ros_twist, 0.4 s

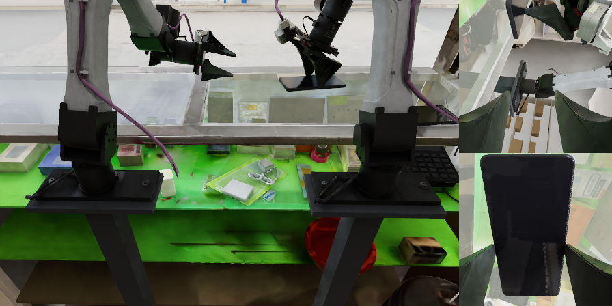R 359 -203 303, -12 37 -92, 98 21 -4, 74. L 339 17 349, 0 -99 -15, 3 -15 99, 48. Camera -415 -5 661, 78 3 -62, 3 -100 -1

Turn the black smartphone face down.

right_twist: {linear: {x: -0.028, y: 0.120, z: 0.025}, angular: {x: 0.08, y: 0.02, z: -0.19}}
right_gripper: {position: 0.033}
left_twist: {linear: {x: 0.000, y: 0.000, z: 0.000}, angular: {x: 0.00, y: 0.00, z: 0.00}}
left_gripper: {position: 0.048}
